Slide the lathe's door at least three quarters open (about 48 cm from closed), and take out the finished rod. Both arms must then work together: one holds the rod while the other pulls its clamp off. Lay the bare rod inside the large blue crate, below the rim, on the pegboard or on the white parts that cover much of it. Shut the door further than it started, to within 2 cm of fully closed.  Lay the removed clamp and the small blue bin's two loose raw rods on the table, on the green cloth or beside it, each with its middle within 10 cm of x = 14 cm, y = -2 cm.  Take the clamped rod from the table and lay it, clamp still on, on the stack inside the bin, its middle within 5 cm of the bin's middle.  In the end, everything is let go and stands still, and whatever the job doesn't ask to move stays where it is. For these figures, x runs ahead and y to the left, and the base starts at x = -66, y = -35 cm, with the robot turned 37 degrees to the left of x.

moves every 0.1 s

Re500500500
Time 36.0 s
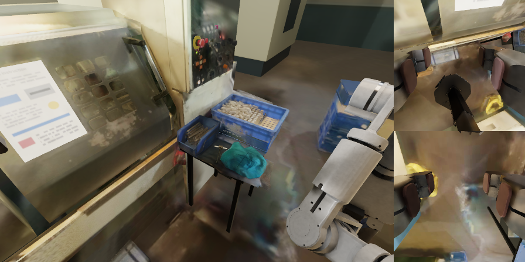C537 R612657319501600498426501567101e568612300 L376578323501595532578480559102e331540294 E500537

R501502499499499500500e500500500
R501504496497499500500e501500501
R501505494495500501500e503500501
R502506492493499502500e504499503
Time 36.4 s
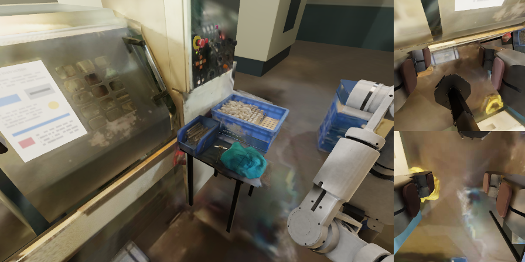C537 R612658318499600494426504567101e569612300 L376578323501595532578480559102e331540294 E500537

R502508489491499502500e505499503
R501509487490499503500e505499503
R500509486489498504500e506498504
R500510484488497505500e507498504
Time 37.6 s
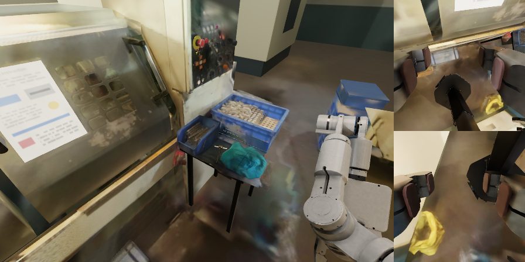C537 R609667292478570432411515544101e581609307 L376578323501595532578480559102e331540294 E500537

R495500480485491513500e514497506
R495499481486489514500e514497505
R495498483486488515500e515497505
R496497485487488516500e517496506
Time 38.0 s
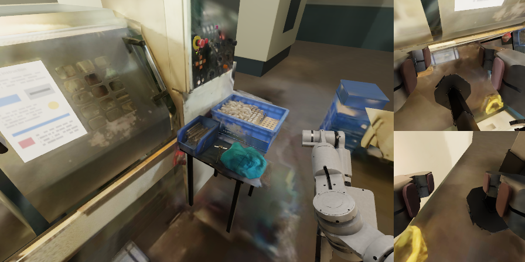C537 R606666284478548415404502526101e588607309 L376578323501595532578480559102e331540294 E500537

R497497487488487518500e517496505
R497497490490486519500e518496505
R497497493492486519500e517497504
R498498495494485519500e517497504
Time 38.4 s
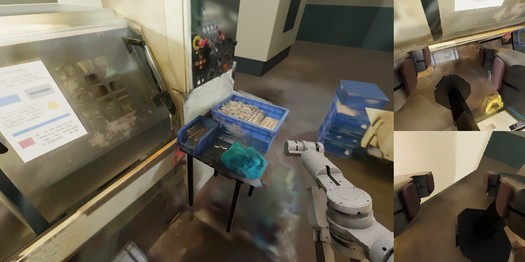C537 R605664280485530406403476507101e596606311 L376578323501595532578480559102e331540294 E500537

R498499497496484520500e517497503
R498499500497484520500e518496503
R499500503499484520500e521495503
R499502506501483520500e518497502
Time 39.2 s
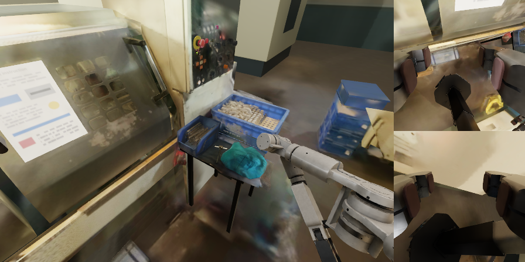C537 R603665286514537408442428462101e611603313 L376578323501595532578480559102e331540294 E500537

R491504519511485519500e518498500
R491503522512486519500e517498499
R489501523513487518500e517498499
R488499524514488517500e516498499
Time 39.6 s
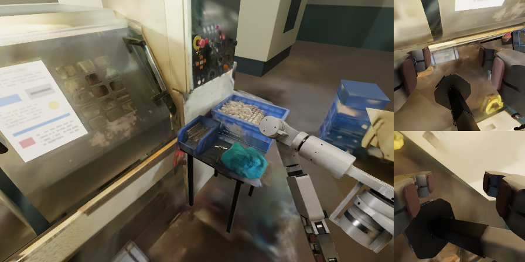C537 R599665296520558421474426438101e618602312 L376578323501595532578480559102e330540294 E500537

R488497526515489516500e516499498
R487495527516489515500e515499498
R486493528517490515500e515499498
R487491528517491514500e514499497
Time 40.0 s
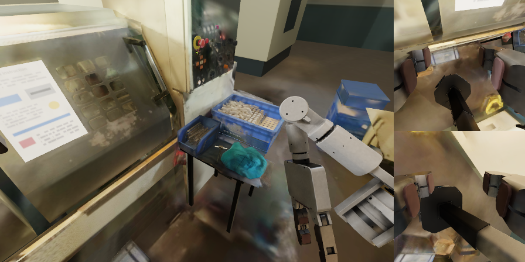C537 R594663308515580442500441419101e625601311 L376578323501595532578480559102e330540294 E500537

R488488528517492513500e513499498
R489486527517493511500e512499498
R489485526517493510500e511499498
R490483524517494510500e510500497
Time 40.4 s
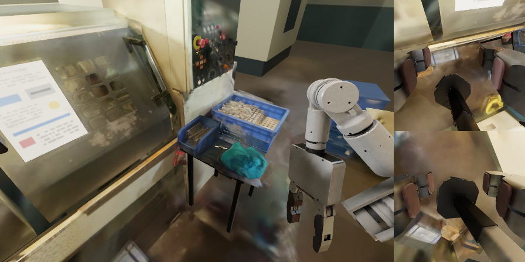C537 R590656320506594466517466408101e630601310 L376578323501595532578480559102e330540294 E500537

R492482522515495509500e510500497
R492483521514496508500e508499498
R493483519514497507500e507500498
R494483516513497506500e507500498
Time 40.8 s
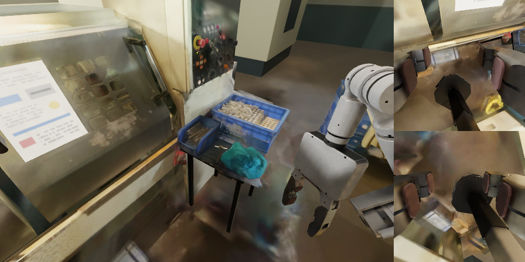C537 R588649328497599486524487404101e633601309 L376578323501595532578480559102e330540294 E500537

R496485514511497505500e506499499
R497486512509498504500e505499499
R497488509508498503500e503499499
R497491507506498503500e503500499
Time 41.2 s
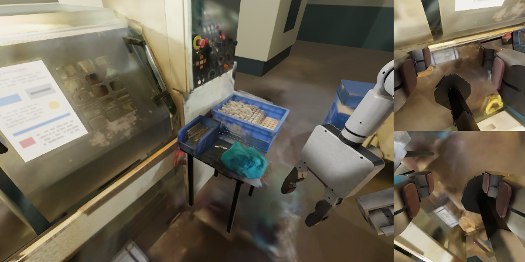C537 R587643334491600502528504404101e636600309 L376578323501595532578480559102e330540294 E500537

R498494505504499502500e502500499
R499497502e501500500
Re500500500
hold
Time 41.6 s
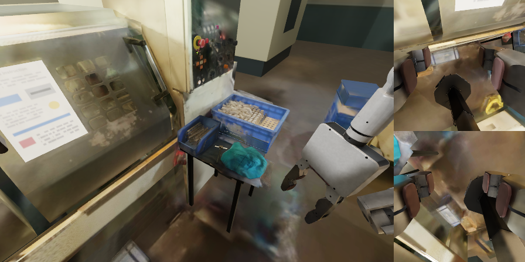C537 R587641335490599505528508404101e636600309 L376578323501595532578480559102e331540294 E500537

R498501499
R498501499
hold
B503496505
B507493511
B510489515
B513487518
B514486520
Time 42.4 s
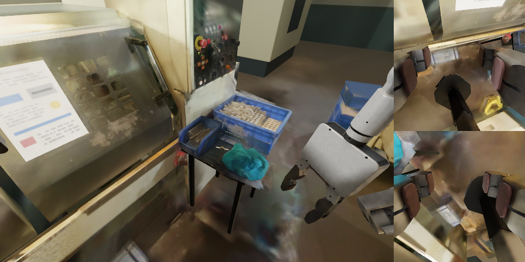C537 R586640337490599505529508405101e635599310 L375577323501595532578480559102e329539294 E500537

B514486521
B514486521
B514486522
B514486522
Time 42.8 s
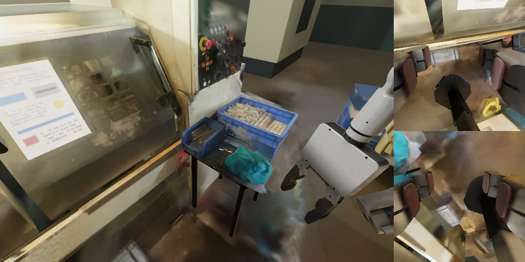C537 R587638340490599505531508405101e637597314 L376575323500595532577480561102e331537293 E500537

B514486522
B514485522
B514485522
B514485522
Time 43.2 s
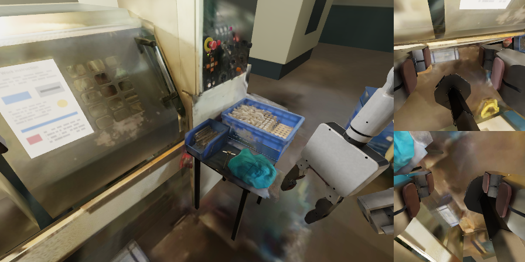C537 R584641338490599505529508405101e634600311 L374578323501595532578480560102e328540294 E500537

B514486522
B514486522
B514486522
B514486522
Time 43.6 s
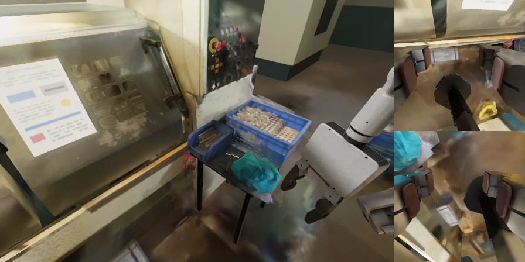C537 R584640339490599505529508405101e634599313 L374577325501595532578480560102e328539296 E500537

B515485522
B515485522
B514485522
B514486522
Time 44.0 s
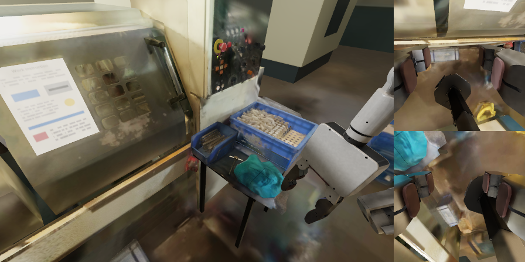C537 R583641339490599505529508405101e633600313 L373578325501595532578480560102e327540295 E500537

B514486522
B514486522
B514486522
B514485522
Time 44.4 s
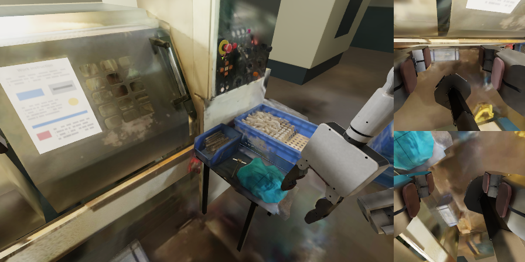C536 R585640337490599505529508405101e635600310 L375578323501595532578480559102e329539294 E500537

B514485523
B514485522
B514486522
B514486523
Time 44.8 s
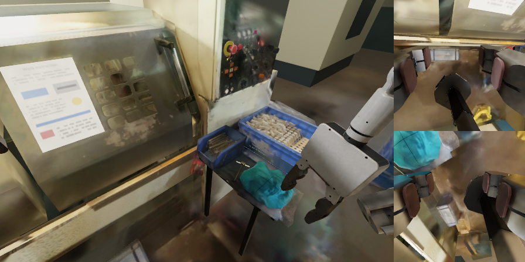C538 R582641337490599505529508405101e631600311 L371578322501595532578480560102e326540293 E500537

B514486522
B514485522
B514485522
B514485522
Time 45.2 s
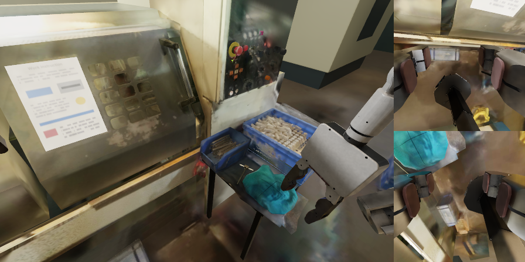C537 R583643336490599505530508405101e633602310 L373580320500595532577480560102e327542290 E500537

B514485522
B514486522
B514486522
B514486522
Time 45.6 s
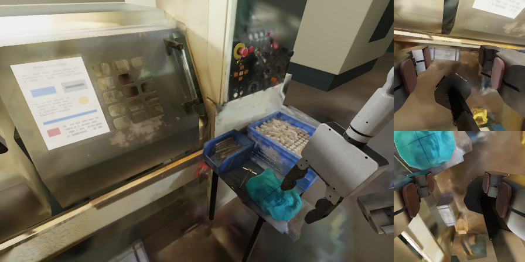C537 R583640340490599505529508405101e633600313 L373578326501595532578480560102e327539296 E500537

B514486522
B514485523
B514485523
B514485522
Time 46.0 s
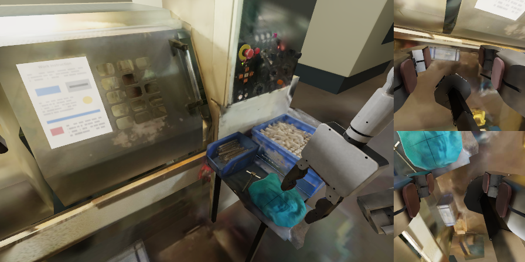C537 R585638338490599505530508405101e634597312 L374575322500595532577480560102e329537292 E500537

B514485522
B514485522
B514485522
B514486522
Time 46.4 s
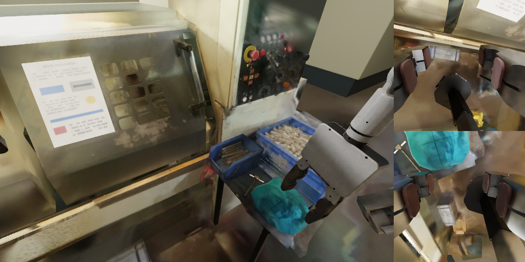C537 R584637339490599505529508405101e634596312 L374574325501595532578480559102e328536296 E500537

B514486522
B513486522
B513485522
B513485522
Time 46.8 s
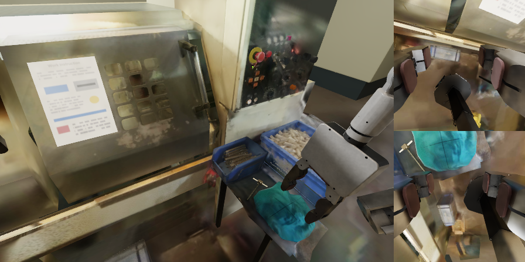C537 R585638337490599505529508404101e635598310 L375576324501595532578480559102e329537295 E500537

B514485522
B514485522
B514486522
B514486522
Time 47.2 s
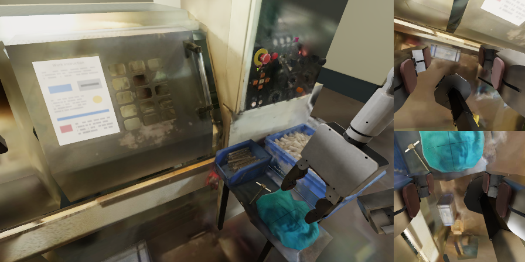C537 R584639338490599505529508404101e634598311 L374576325501595532578480559102e328538295 E500537

B514486523
B514485523
B513485522
B513485522
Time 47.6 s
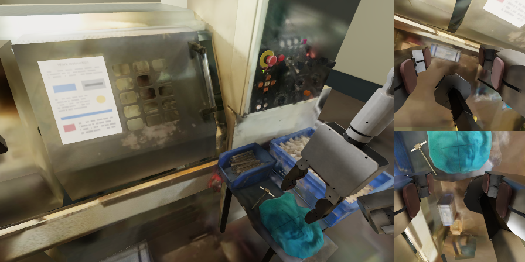C537 R584639340490599505529508405101e634598313 L374576325500595532577480560102e328538295 E500537

B513485522
B514485522
B514485522
B514485522
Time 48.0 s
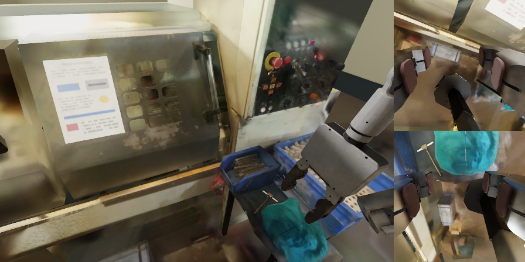C538 R584640338490599505528508404101e633600311 L373578326501595532578480559102e327539297 E500537

B514485522
B514486523
B513486522
B513486522
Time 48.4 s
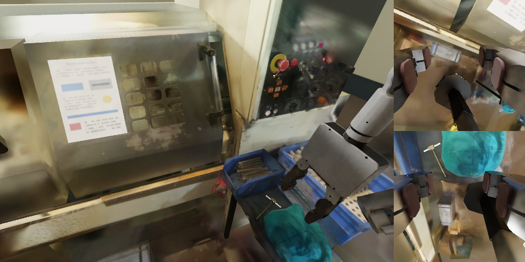C537 R584639338490599505530508405101e634598312 L373576323500595532577480560102e328538293 E500537

B513485522
B513485522
B514485522
B514485522
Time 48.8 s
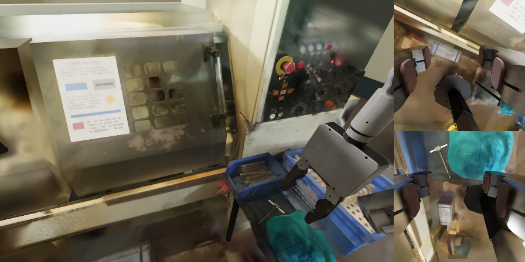C537 R584640340490599505530508405101e634599314 L374577324500595532577480560102e328539294 E500537

B514485522
B514485522
B513485522
B513485523
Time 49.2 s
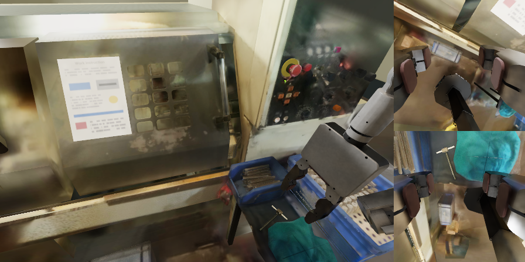C537 R585639341490599505530508405101e635599314 L375577325500595532577480560102e329539295 E500537

B513485522
B513486522
B513486522
B510489517
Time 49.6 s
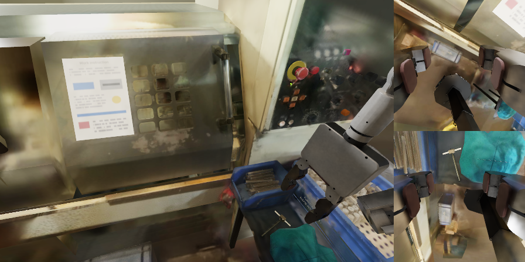C537 R581639334490599505530508405101e631598308 L371576319500595532577480560102e325538289 E500537

B507492512
B503495508
hold
hold
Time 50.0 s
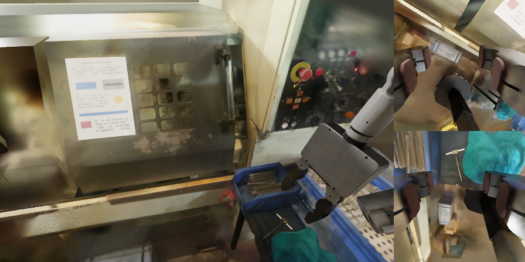C537 R584639339490599505530508405101e634599312 L373577323500595532577480560102e328538294 E500537

hold
hold
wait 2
L506499506500501500500e503499503
L523496521502503499500e511496511
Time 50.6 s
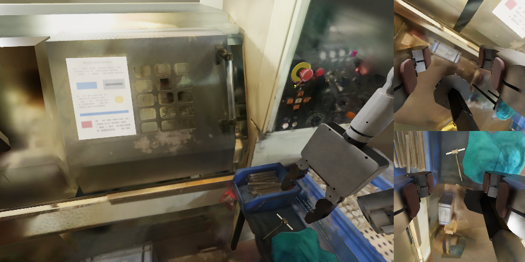C537 R584639339490599505530508405101e634599312 L376576326501595533578479559102e330538295 E500537

L546494541505507498500e521494521
L568494559506510498500e533493530
L587496572508512499500e545494537
L605498580510515499500e556498541
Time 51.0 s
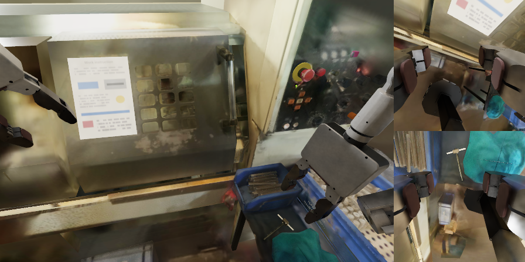C537 R584639339490599505530508405101e634599312 L409573354511590543585470542102e345536308 E500537

L618502584512518500500e565505542
L627508580513519501500e572513540
L633512571514519501500e576519534
L637516560515519501500e578525527
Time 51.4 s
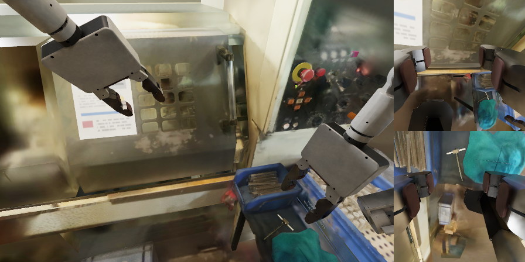C537 R584639339490599505530508405101e634598312 L465575389524578557593464509102e375542323 E500537

L634516546516519502500e577529519
L624517529515518503500e572530511
L611516516513517502500e563529504
L592513506511514502500e551526499
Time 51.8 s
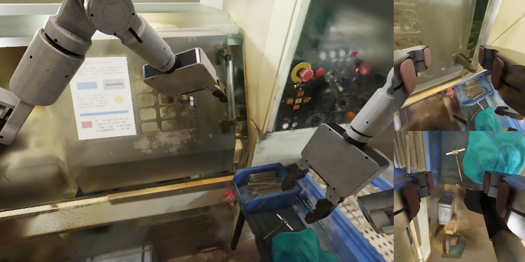C537 R584639339490599505530508405101e634598312 L514580402538566565592469478102e403553328 E500537

L567510500509510501500e539519497
L540505497505506501500e522511497
L514503498e510503499
L502501499
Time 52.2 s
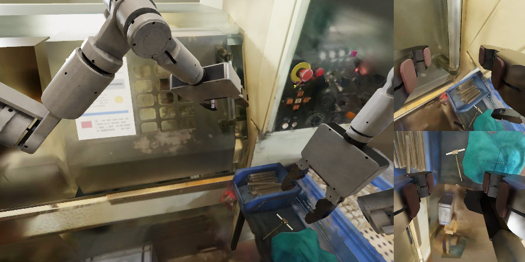C537 R584639339490599505530508405101e634598312 L529583402542562566591472469102e413558327 E500537

hold
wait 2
L503503505500500499478
L505506509500500499478
L505509509
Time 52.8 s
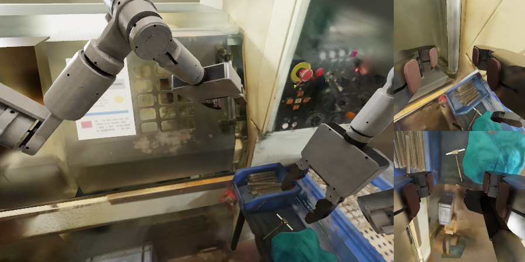C537 R584639339490599505530508405101e634598312 L531584404543561567590471469080e413559327 E500537

L505509509
L506509509
L506509509
L506508509
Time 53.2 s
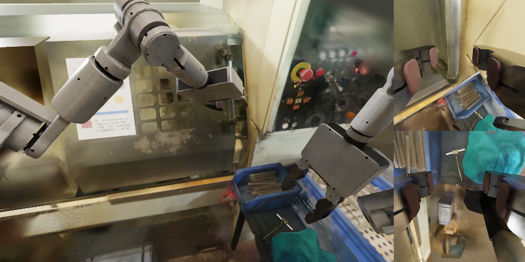C537 R584639339490599505530508405101e634598312 L533587408543561567590471469080e415561327 E500537

L504508508500500500487
L502508507500500500487
L499506504500500500491
L496503501500500500492e494497501
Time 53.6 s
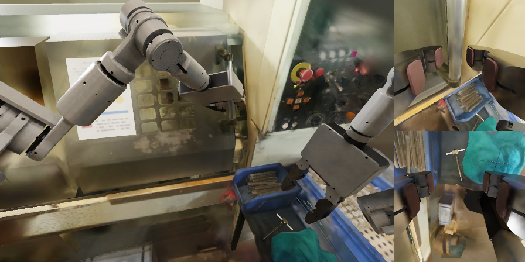C537 R584639339490599505530508405101e634598312 L534590410543561567590471469057e415563327 E500537

L495501500e493496501
L494500500
L495500499
L495500499
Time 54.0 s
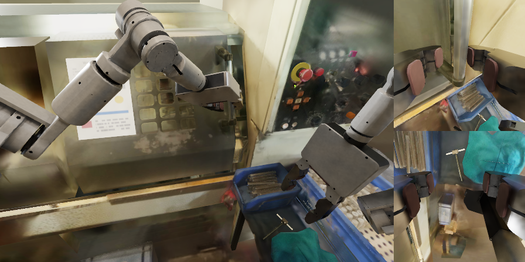C537 R584639339490599505530508405101e634598312 L531590411543561567590471468058e412562328 E500537

L495500499
L495500499
L495500499
L494500499
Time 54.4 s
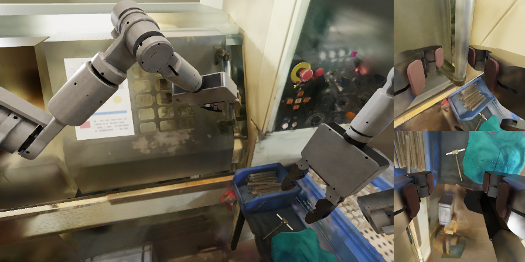C537 R584639339490599505530508405101e634598312 L529590410543561567590471468058e410563328 E500537

L492500498
L491500498
L489500498
L487500498
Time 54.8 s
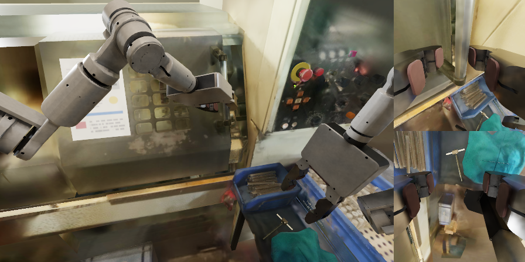C537 R584639339490599505530508405101e634598312 L525590409543561567590471468058e407564328 E500537

L487500498
L487501498499498501500
L487501497499497502500
L487499497499497502500
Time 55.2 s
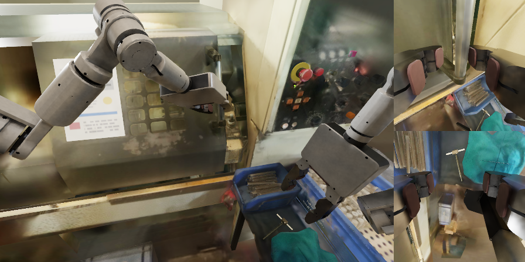C537 R584639339490599505530508405101e634598312 L520591407540563567592472471058e404563328 E500537

L487499497499497502500
L487499497499497502500
L487499497499497502500
L487499497499497502500
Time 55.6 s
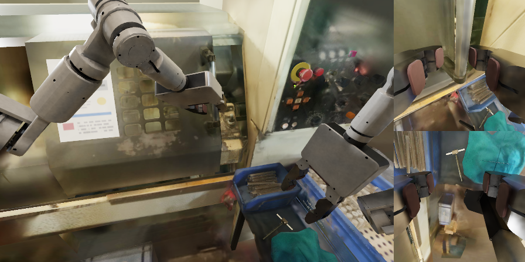C537 R584639339490599505530508405101e634598312 L514591406535565567594475476058e404561329 E500537

L492499498
L492500498
L488500497500499501500
L486500497499498501500
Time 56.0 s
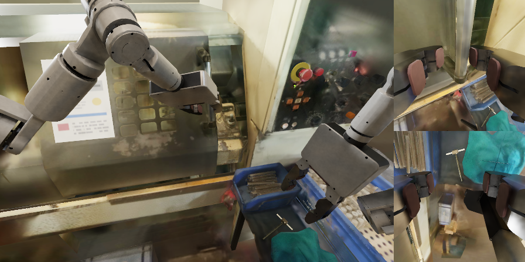C537 R584639339490599505530508405101e634598312 L509591405533566568595476478058e402560329 E500537

L486500498
L487499498500498501500
L486500497
L487500497499499501500
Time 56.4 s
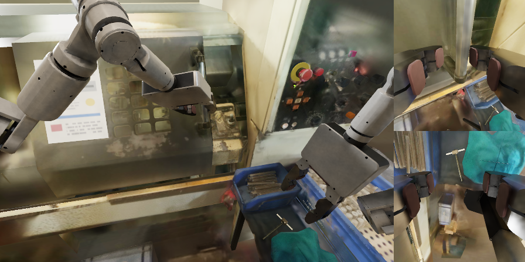C537 R584639339490599505530508405101e634598312 L503591404530567568595477480058e399559329 E500537

L491500499
L491499498
L488499497500499500500
L487500497500498501500
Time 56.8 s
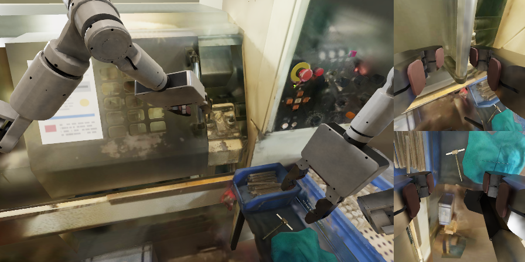C537 R584639339490599505530508405101e634598312 L498591403528568568596478482058e397559329 E500537

L486500497
L487499497499498501500
L486500498
L487500497
